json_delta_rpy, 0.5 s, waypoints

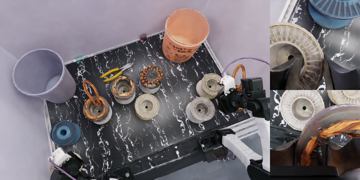R 165 -314 227, 41 14 -90, 28 -96 -2, 35. L 175 466 88, 68 30 -66, 40 -92 -1, 39. Camera 122 145 1045, 29 -11 -95, -33 -94 0

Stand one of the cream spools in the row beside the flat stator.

{"right": {"position": {"x": 0.0, "y": 0.0, "z": -0.2}, "rotation": {"roll": 0.1, "pitch": 0.0, "yaw": 0.0}, "grip": 0.00}, "left": {"position": {"x": -1.0, "y": -1.6, "z": 33.5}, "rotation": {"roll": -0.7, "pitch": 0.0, "yaw": 0.3}, "grip": 0.00}}
